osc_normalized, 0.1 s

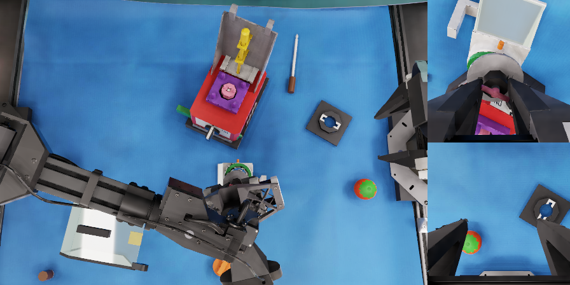R -10 -267 226, 0 50 -87, 100 0 0, 59. L -80 -45 118, 43 -11 -90, -23 95 -23, 19. Camera -153 3 790, 22 -1 -97, 1 -100 1

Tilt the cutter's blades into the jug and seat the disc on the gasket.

[0.000, 0.000, 0.000, 0.000, 0.000, 0.000, -0.76, -0.004, -0.006, 0.017, -0.003, 0.019, 0.000, 1.00]
